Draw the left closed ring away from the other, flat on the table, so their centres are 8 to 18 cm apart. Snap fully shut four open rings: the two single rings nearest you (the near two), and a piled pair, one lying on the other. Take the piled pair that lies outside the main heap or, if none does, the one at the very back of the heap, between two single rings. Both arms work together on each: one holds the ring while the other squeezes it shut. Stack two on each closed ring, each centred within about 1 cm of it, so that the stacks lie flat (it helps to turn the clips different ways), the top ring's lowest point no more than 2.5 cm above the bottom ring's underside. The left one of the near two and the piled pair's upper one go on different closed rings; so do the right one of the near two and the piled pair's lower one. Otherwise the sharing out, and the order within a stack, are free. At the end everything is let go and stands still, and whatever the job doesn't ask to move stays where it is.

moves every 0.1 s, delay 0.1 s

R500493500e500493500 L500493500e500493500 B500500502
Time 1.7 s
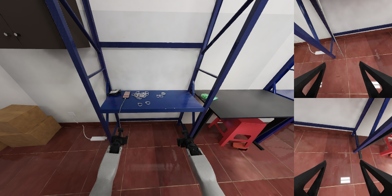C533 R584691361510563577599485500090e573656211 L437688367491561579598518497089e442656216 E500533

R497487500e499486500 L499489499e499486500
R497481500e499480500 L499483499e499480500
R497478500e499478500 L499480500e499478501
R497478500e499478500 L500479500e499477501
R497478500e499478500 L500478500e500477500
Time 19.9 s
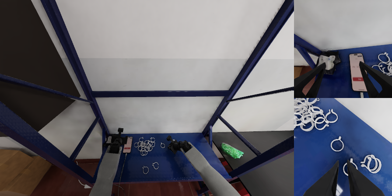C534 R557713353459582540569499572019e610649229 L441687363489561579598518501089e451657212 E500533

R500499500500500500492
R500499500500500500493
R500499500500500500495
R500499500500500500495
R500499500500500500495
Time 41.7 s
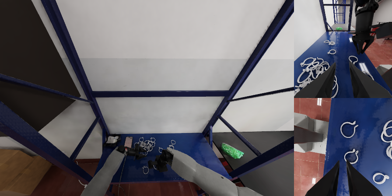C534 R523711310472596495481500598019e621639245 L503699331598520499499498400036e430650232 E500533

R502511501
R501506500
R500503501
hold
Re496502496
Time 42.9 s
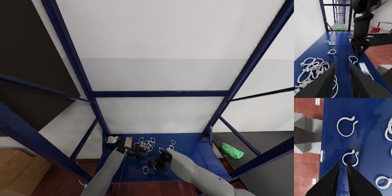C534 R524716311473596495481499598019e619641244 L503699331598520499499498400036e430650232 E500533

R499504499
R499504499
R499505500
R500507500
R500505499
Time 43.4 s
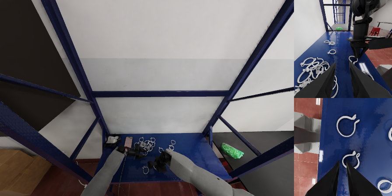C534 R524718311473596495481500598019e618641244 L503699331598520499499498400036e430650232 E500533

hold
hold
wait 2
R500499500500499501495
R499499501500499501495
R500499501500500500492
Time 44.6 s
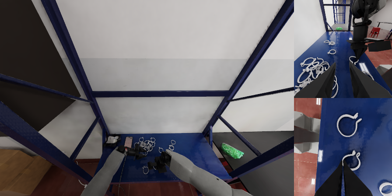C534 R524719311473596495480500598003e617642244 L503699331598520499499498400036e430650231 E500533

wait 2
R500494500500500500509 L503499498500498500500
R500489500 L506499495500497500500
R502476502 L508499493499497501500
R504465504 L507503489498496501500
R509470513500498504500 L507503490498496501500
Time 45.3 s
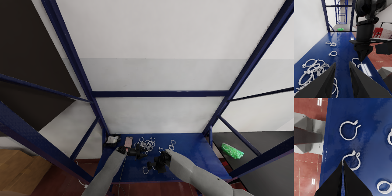C534 R522712309472596493479501598003e618641245 L506698331598520504505499400036e431651229 E500533

R512479521499495507500 L508502492499497501500
R515489526498493509500 L514503495
R516492527497493510500 L521503497
R515493528497493511500 L521502498
R515493528497493511500 L519502498
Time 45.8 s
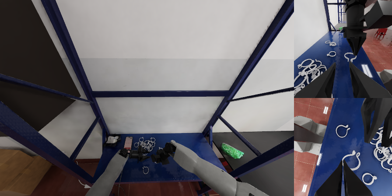C534 R526706318459590487469500595003e622638248 L511699329597521507508498400036e432652225 E500533

R510495518499496506500 L510501500
R505497509 L505501501
R500498501 L502502501
hold
hold
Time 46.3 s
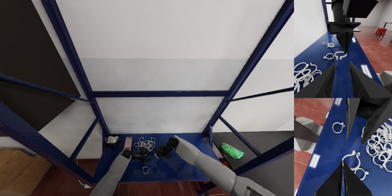C534 R530704325453587483464499593003e622636251 L516700327598521507507498400036e435653225 E500533

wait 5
L504500501499500500500
L508501502
L510500503498500500500
L510499502
L508499502
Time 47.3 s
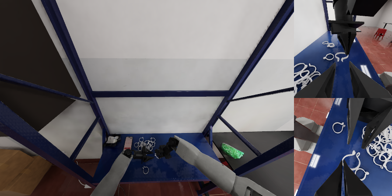C534 R530704325453587483464499593003e622636251 L519701329597521507508495400036e437653227 E500533

L508501501
L508501500
L507500499
L504499499
hold
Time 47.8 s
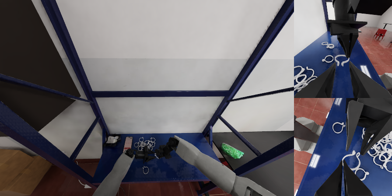C534 R530704325453587483464499593003e622636251 L522701329598521506508495400036e439653228 E500533

hold
hold
L500500501500500500495
L501500501500500500495
L502499500500500500492
L502498500500501500492
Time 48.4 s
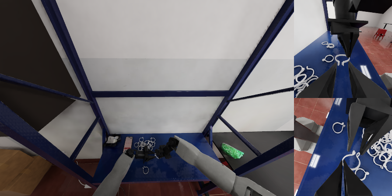C534 R530704325453587483464499593003e622636251 L521702329597522507508495400029e439653228 E500533

L502498499500501500492
L501498500500500500492
L501499499500500500492
L500500498500500500492
R500498501 L500499499500501500494
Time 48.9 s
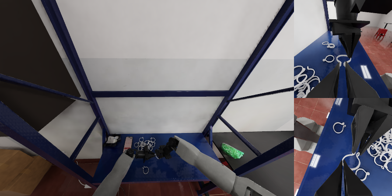C534 R530704325453587483464499593003e622636251 L522702330597522507508495400012e439653228 E500533

R500498501 L500499499500500500495
R500498501 L501499500500500500495
R500498500 L500499500500500500495
hold
hold
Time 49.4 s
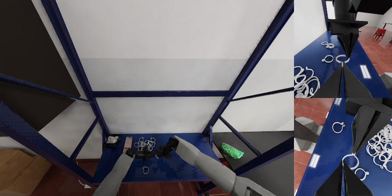C534 R530705325453587483464499593003e622636251 L522702329597522506507495400003e439653228 E500533

hold
L500499501500500500506
hold
L500499500500500500533
L499499500500500500533
L499499500500500500522
L498498500500500500505
R506501502 L483495500
R512503502 L468492500
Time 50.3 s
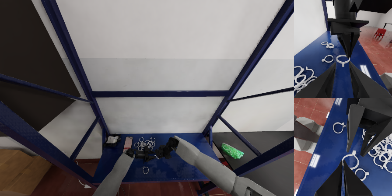C534 R530704325453587483464499593003e622636252 L522702329597522506507495400035e438652230 E500533

R517505521503506491500 L456491508500505500500
R523507540506514481500 L449495516500510501500
R520506548507515479500 L450497524500512502500
R510502546507512483500 L454489534501512500500
R501506528504506491500 L472489525501507500500
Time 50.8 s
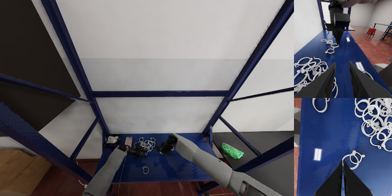C534 R540708340475597497481499598003e620635256 L500699334597521489490494401036e432649238 E500533

R497513510502502498500 L489495514
R499514499
R500511496 L499504494e491496500
R500505497 L499502496e491495501
L497500499
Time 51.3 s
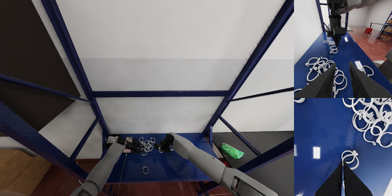C534 R540713342478597499483498599003e616635259 L500699336597521486487493401036e431646245 E500533

L494498503
L498498501
L501499499
L502499499
hold
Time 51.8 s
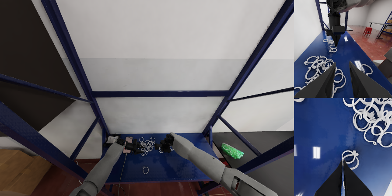C534 R540713343477597499483497599003e616635259 L498698337597522487488494401036e430646245 E500533

L500498501
hold
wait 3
R499502500
R499505500499499500500
R498507499
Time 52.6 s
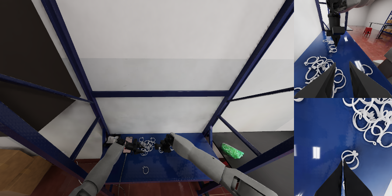C534 R540714343477597499483497598003e615636259 L498698338597521487488494401036e430646245 E500533

R498505499
R498503500
R499504500
R500502500
hold
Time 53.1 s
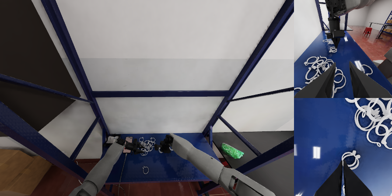C534 R540717343478597498482498598003e614636260 L498698338597521487488494401036e430646245 E500533

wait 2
R498501499
R498502499
R498502499
hold
R500500500500500500517
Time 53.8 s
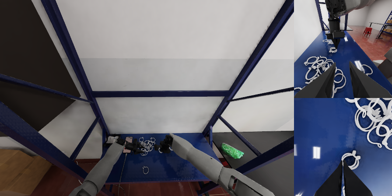C534 R539717343477597498482498598003e614636260 L498698338597521487488494401036e430646245 E500533

R500500500500500500517
R500500500500500500510
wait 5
R500493500
R499487500
R498474498
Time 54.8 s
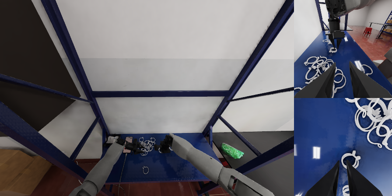C534 R538717342477597498482498598019e614636260 L498698338597521487488494401036e430646245 E500533

R497463497
R483472481500503500500
R468485466501505501500
R456496451499505502500
R448504439497504502500
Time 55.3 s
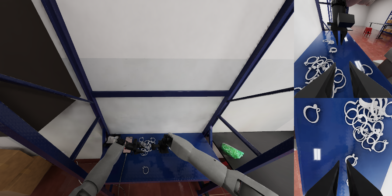C534 R527705332476597500488497599019e615638256 L498698338597521487488494401036e430646245 E500533

R447504441498505502500
R448499447499505502500
R454501452499504502500e474521468
R458503458499504502500e472521466
R472512470499503502500
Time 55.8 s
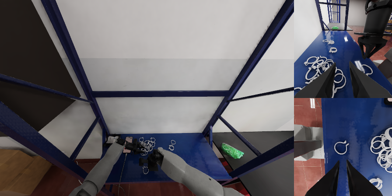C534 R505708308474596501495498600019e606646244 L498698338597521487488494401036e430646245 E500533

R485519482
R497516496
R504511504e491505488
R503504504e490505487
R499503499
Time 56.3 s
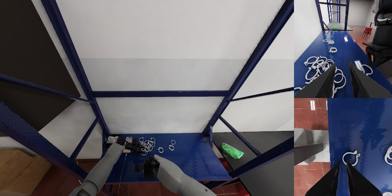C534 R503714306474596502497497600019e600651236 L498698338597521487488494401036e430646245 E500533

R496503492
R499500497
hold
R501498501
R501498502
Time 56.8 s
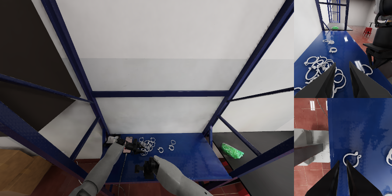C534 R501716302473596500496499600019e598652234 L498698338597521487488494401036e430646245 E500533

R501498502
hold
R500502501
R500505501
R500504502
R499503501e491503491
R499504501e488504488
R497507497
R497506494
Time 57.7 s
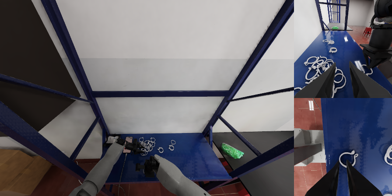C534 R502718304473596501497498600019e596653232 L498698338597521487488494401036e430646245 E500533

R498502497
Re496500496
Re496500496
hold
hold
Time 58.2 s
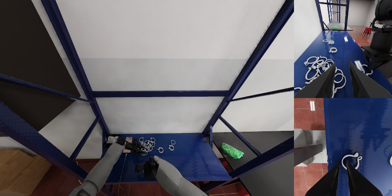C534 R501719303473596500496499600019e594653230 L498698338597521487488494401036e430646245 E500533

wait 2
R500501499500500500495
R499501499500500500495
R500500499500500500492
R500499500500500500494
R500498501500500500495e496500497
